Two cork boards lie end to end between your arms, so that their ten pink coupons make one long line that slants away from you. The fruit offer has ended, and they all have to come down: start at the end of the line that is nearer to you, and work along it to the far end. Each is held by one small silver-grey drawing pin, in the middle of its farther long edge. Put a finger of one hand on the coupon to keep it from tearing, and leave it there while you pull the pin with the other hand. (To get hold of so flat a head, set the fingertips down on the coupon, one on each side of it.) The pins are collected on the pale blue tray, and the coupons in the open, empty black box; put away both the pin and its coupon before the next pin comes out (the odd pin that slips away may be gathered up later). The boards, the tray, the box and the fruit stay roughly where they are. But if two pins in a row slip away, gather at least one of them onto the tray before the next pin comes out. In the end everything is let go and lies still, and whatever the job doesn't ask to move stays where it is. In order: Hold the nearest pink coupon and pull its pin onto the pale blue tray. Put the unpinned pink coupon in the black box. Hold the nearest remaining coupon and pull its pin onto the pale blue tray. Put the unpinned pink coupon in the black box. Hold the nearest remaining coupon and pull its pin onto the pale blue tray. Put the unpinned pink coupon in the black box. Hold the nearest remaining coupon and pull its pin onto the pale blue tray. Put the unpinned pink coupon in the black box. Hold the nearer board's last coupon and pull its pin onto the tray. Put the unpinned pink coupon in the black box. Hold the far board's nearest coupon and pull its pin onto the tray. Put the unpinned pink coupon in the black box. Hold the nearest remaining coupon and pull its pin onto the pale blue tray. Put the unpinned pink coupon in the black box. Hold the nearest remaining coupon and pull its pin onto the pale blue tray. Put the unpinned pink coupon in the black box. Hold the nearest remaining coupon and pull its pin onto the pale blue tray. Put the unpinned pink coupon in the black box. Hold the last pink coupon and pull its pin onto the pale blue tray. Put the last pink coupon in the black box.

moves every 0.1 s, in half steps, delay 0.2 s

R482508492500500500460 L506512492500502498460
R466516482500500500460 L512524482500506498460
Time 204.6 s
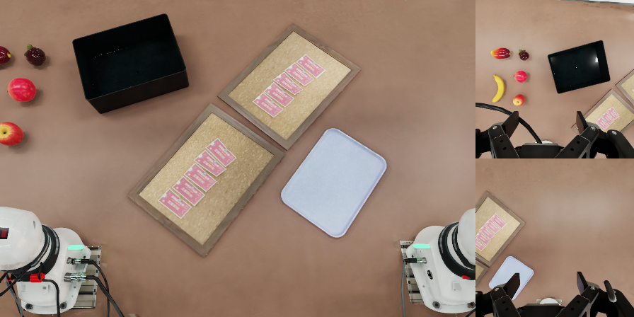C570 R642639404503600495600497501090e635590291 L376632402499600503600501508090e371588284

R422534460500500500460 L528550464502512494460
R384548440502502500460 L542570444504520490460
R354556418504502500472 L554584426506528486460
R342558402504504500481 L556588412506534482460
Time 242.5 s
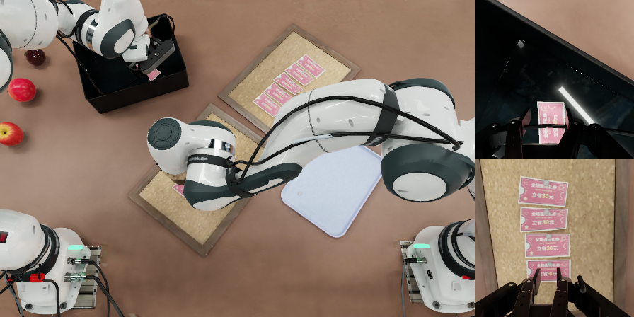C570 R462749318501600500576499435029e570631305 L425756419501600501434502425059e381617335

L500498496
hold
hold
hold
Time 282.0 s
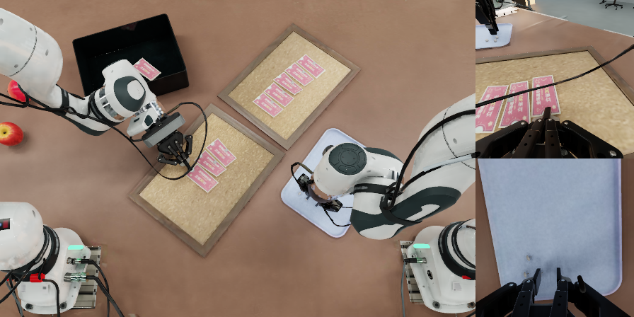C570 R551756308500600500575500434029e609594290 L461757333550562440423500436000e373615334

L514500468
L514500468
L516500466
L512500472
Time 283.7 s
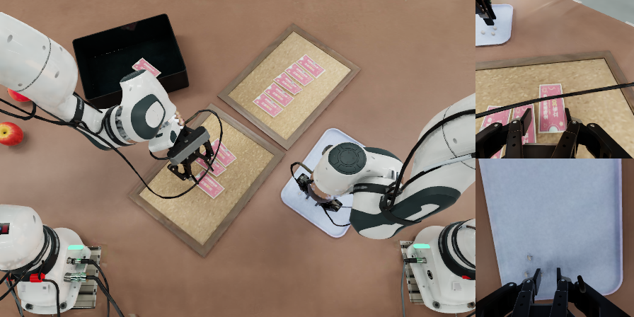C570 R551756308500600500575500434029e609594290 L474753322533586460428496431065e386605320

L502474494542494532500
L500480502540492532500
L500480504534492526500
L506476502532492524500
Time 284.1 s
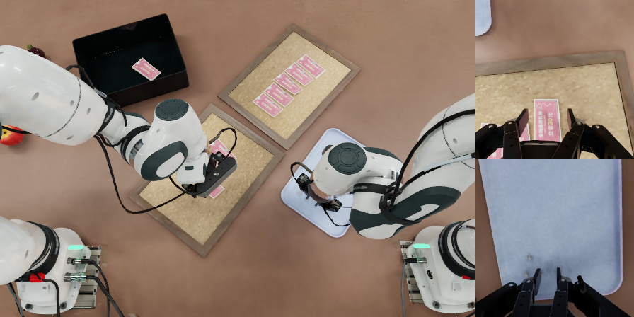C570 R551756308500600500575500434029e609594290 L478752317515597480430496429065e399599304

L514470498530492522500
L510466502520494518500
L508464506514496510500
L502464512508498506500
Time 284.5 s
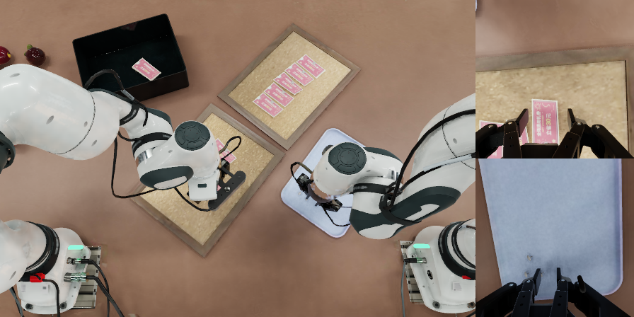C570 R551756308500600500575500434029e609594290 L478754316503600495432498427065e404599298

L496468514506498504500
L496468512506498502500
L498468510
L500468506
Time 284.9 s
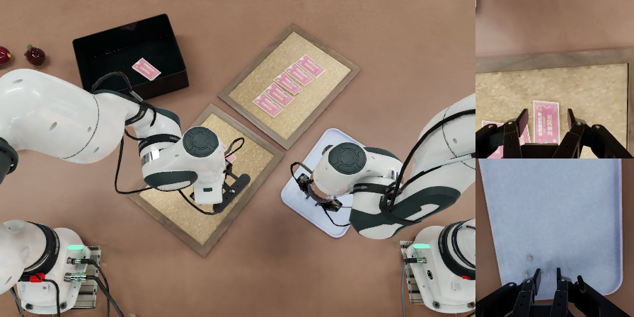C570 R551756308500600500575500434029e609594290 L479754316501600498433499426065e405599296

L500474502
L498484498
L496496498
L494506498
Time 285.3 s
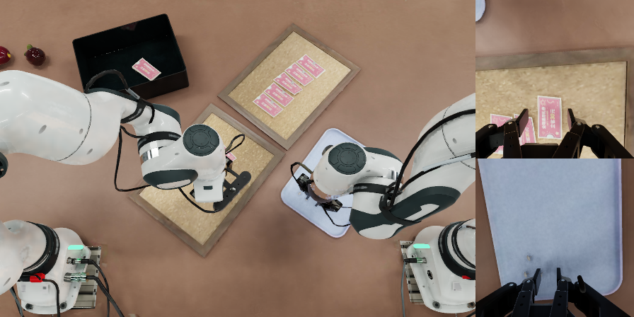C570 R551756308500600500575500434029e609594290 L479749317500600500433500426065e404597294

L494510498
L494510496
L498508496
L502506496
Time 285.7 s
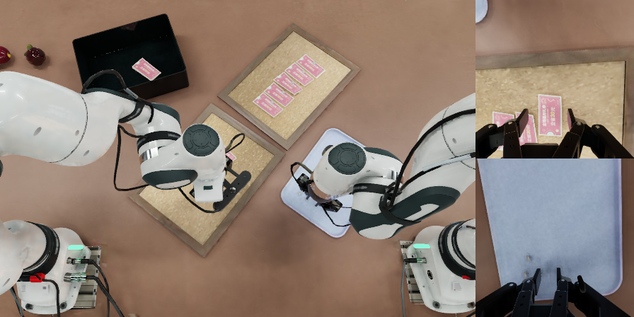C570 R551756308500600500575500434029e609594290 L479749317500600501433500426065e403597293

L504504498
L506504498
L506504500
L504504498
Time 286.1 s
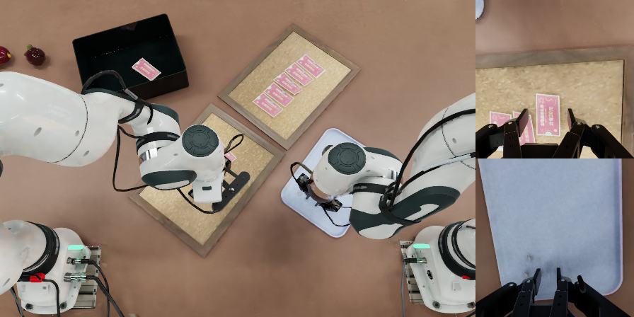C570 R551756308500600500575500434029e609594290 L478749317499600500433500426065e403597293

L502504498
L502504500
hold
hold
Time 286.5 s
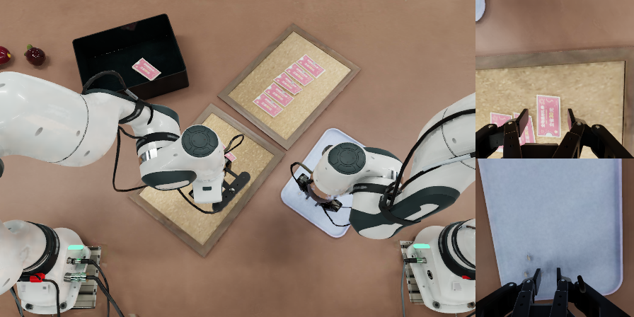C570 R551756308500600500575500434029e609594290 L478750317500600500433500426065e403597294

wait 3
L502514502
L504530502
L504544502498502502500
L506552504
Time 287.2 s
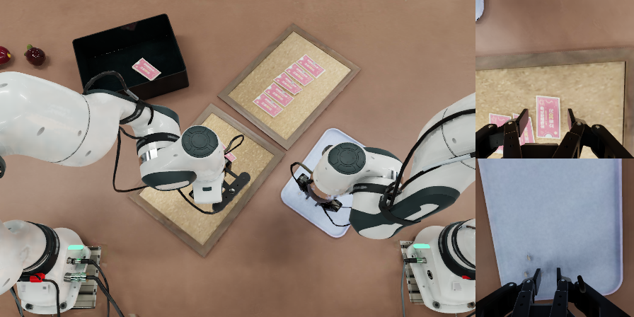C570 R551756308500600500575500434029e609594290 L479751316501600500433500426065e404598295

L508546506
L510538508
L512526508
L510516506
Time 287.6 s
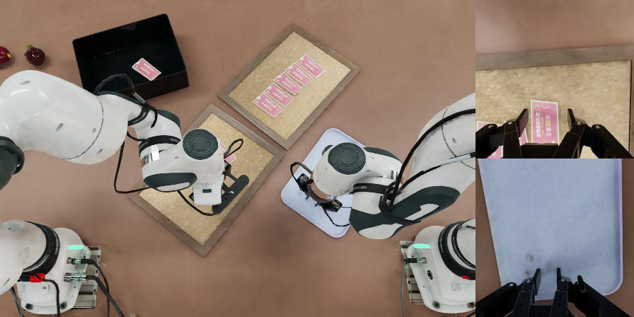C570 R551756308500600500575500434029e609594290 L478758316500600498433498426065e408600297

L510508506
L510506506
L508506506
L508506506
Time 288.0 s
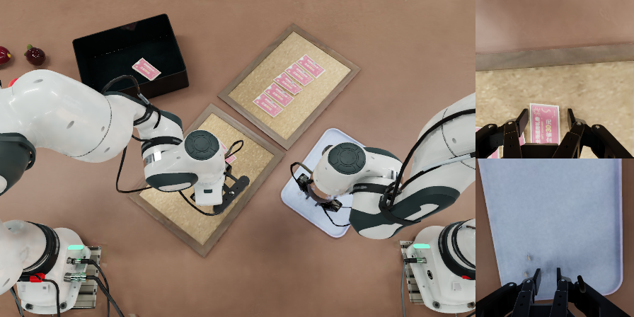C570 R551756308500600500575500434029e609594290 L478759316500600498433498426065e409602299

L508506506
L508506506
L508506504
L508506504
L504506502
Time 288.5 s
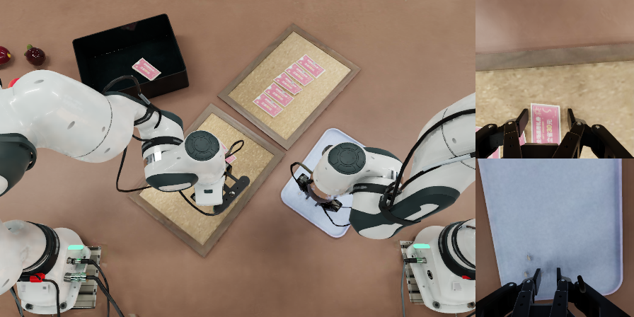C570 R551756308500600500575500434029e609594290 L479760317500600499433499426065e410602299

L502506500
L498504500500502500460
L498502500500502500460
L496502498500502502460
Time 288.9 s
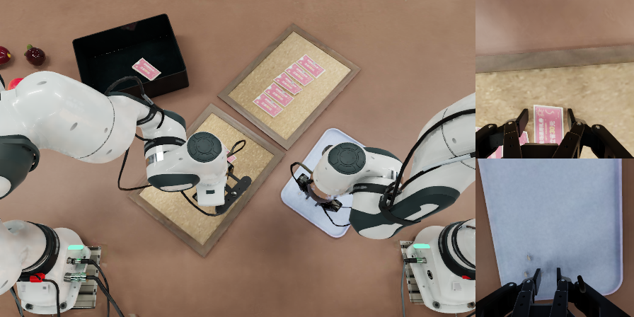C570 R551756308500600500575500434029e609594290 L480759317500600500432500426063e410602298

L490504494498500502460
L488500496498500502460
L488500496498500502460
L488500496e502504504
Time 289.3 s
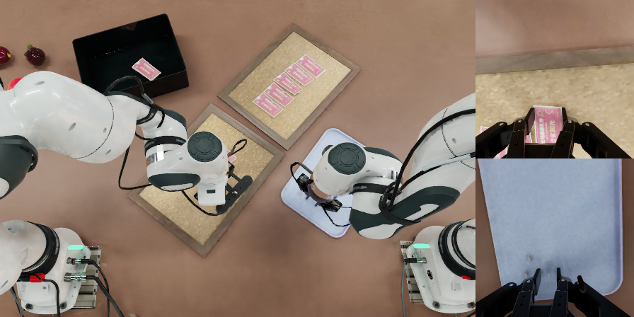C570 R551756308500600500575500434029e609594290 L480759317501600500432501426046e410602298

L488500496e502504504
L488500496e502504504
L488500496e502504504
L488500496e502504504
L488500496e502504504
L488500496e502504504
L488500496e502504504
L488500496e502504504
L490492496
L494482498
R494480502 L494470498
R488460504 L494458498
R456446520 L490438504
R432436538 L484418510
R410442556 L460398550
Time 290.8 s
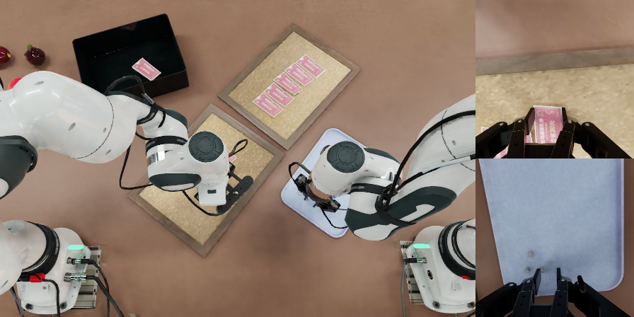C570 R548755307499600498575500433029e608594290 L481758317500600500432500427046e409602298

R398454562 L436386586
R392470562 L412396620
R386488558502502496500 L396410636
R382502556500504494500 L388428636
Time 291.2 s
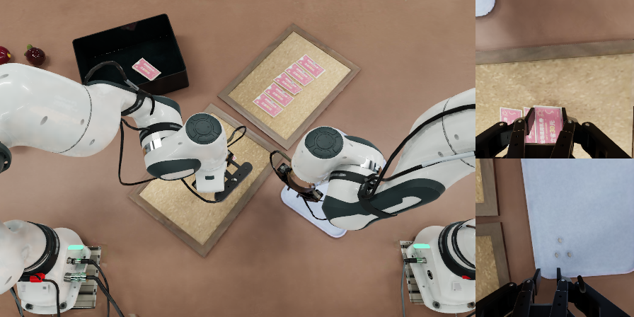C570 R534747314498600500575501434029e608594290 L479748326500600500432500426046e403598296

R380510558500504494500 L388438632
R378512564502504494500 L394442628
R378510568504504494500 L402442626
R378506570504506494500 L408440630
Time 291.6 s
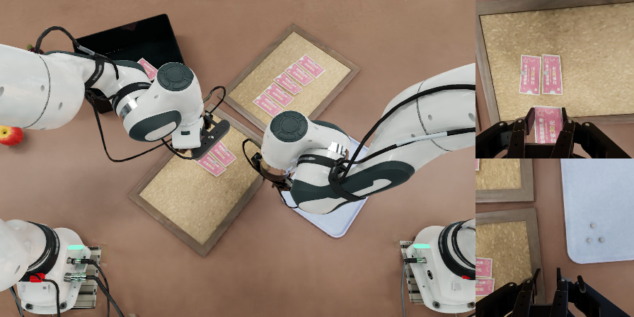C570 R514745321497600498575501434029e600600297 L462738353499600501433500426046e393594297

R378502572504506494500 L414440632
R378500574506506494500 L416446634
R380500576506506494500 L418454636496502496490
R392508572508506494500 L422470638494502496490
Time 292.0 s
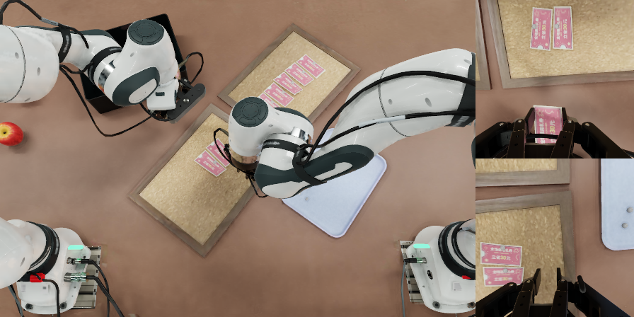C570 R496745328497600496575500433029e590609304 L447731375498600502433500426046e388594300

R402516568508504494500 L424484640494502496490
R430522558508504494500 L428504642492502496490
R454522548508504494500 L430518644492502494490
R478514540510504494500 L444560626492502494490
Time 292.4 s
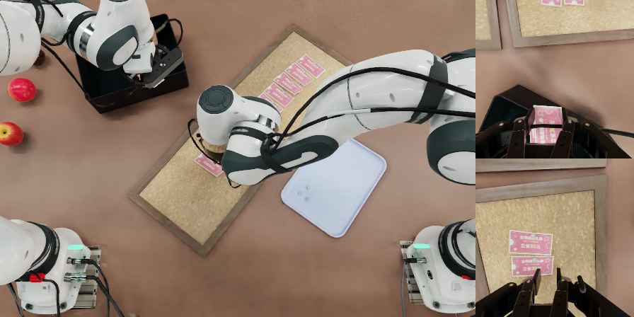C570 R482747333497600496574499433029e582617307 L434728395497600503433500426046e386596306

R494502536510504494500 L456596608492502492490
R502492532510504494500 L478618572492502492490
R506486530510504494500 L496624548494502492490
R506484530510504494500 L508596528496502492490e500558564
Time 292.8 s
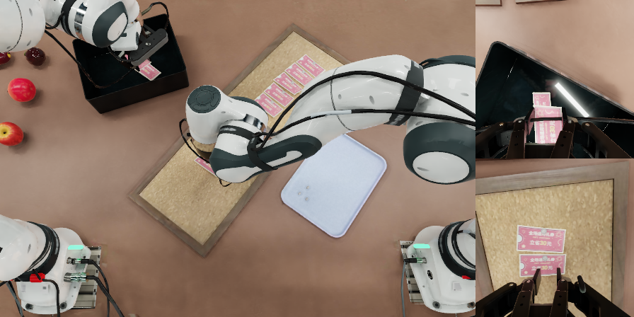C570 R477751335498600495574499433029e578623309 L421739415496600501433498426046e388605320

R508486530510504494500 L512562518498502492490e494540542
R506488524508504496500 L512524512500502492490
R506492516506502498500 L508498510500502494490
R504494506 L504486508500502494490
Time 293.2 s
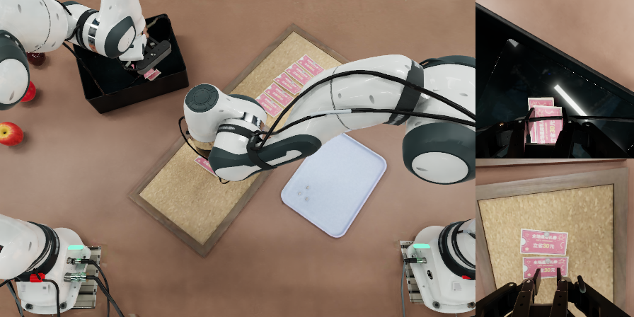C570 R477750337499600498574499432029e578623309 L421755417497600499433498426046e389614330

R504496502 L504484506
R504496498 L502486504500502494514
R504496498 L502488502500502496514
R504496500 L502488502500502496514
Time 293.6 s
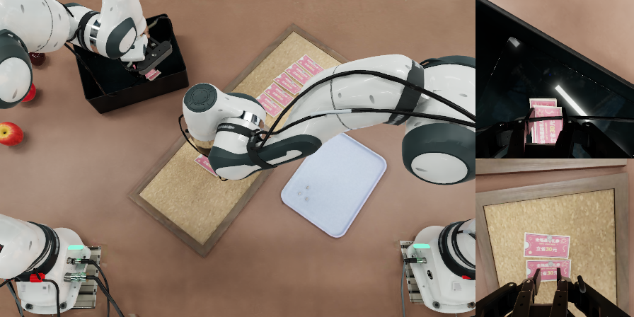C570 R477749339500600500573500432029e578624309 L422756418498600500433498426046e389615331

R504496500 L504488502500504496507
R504496500 L504488502
R504496500 L504488502
R504496498 L502490502
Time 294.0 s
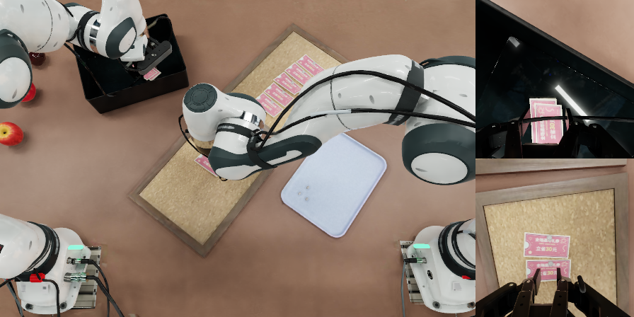C570 R477749339500600500573500432029e578623309 L422756418498600500433498426059e389615331

R504498498 L498490502
R504500498 L498492500
R504500498 L498492498
R504502498 L500494496
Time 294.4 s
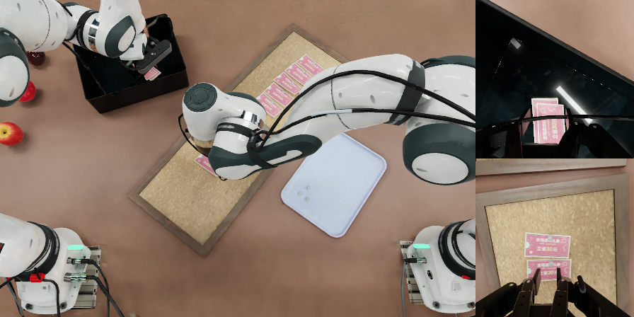C570 R477749339500600500573500432029e578623309 L422755419500600500432499427059e388615331

R504500498 L502494494
L500496494
L498498494
L498500494
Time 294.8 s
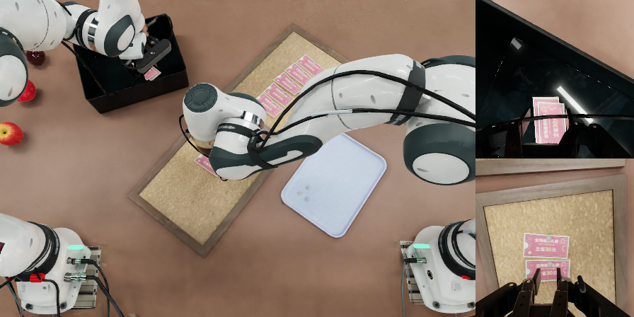C570 R478749338500600500573500432029e578623309 L423754419500600500432500427059e388615331

L496500492
L498500492
L498500492
L498500494
L498500496
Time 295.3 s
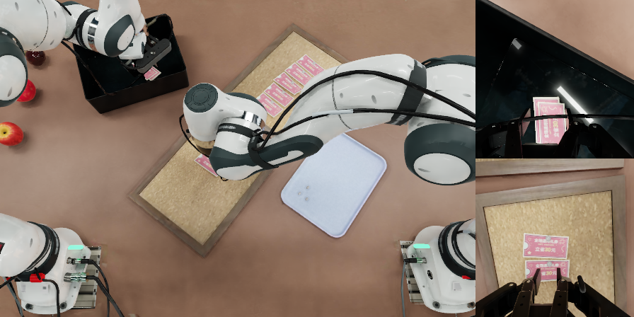C570 R478749339500600500573500432029e578623309 L422754419500600500432500427059e388615331

hold
hold
hold
hold
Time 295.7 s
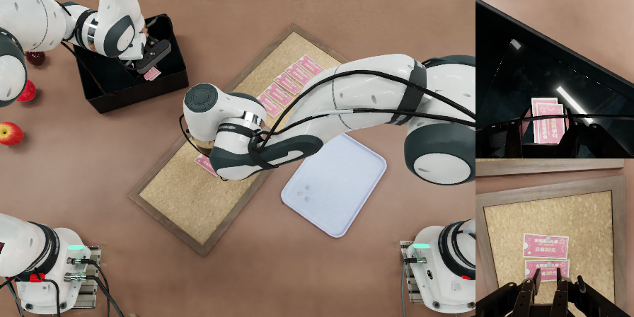C570 R478749339500600500573500432029e578623309 L422754418500600500432500427059e388614330

L500480498
L502458494
L508410480
L516368466
L538358426496498494460
L556366390492498490460
L574412352484496480460
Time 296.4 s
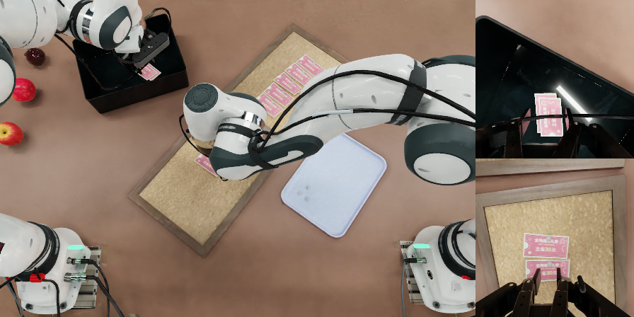C570 R478749339500600500573500432029e578623309 L423743417499600500431499428058e387609325

L582456330476496474460
L586494324468498464477
L584514328462500458485
L580530336458502454500
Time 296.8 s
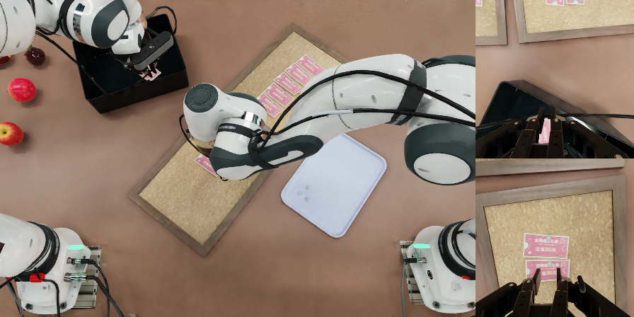C570 R478749339500600500573500432029e578623309 L434728396508599491432499427007e384598311

L578536344456502452500
L580546354456500450500
L584556362458500450500
L586566384460498452500
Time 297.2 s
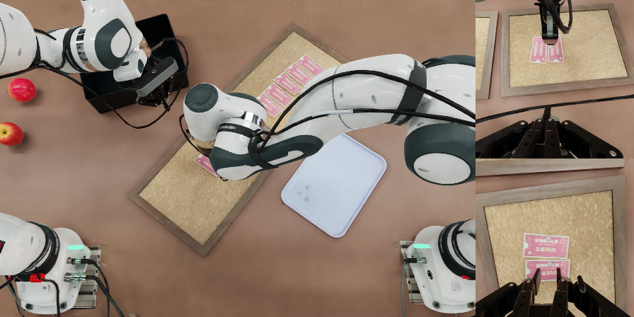C570 R478749339500600500573500432029e578623309 L446732368528591469430497429000e384596307

L586574402462498456500
L580570430468498464500
L574564452474496468500
L562546478484496476500e494556578
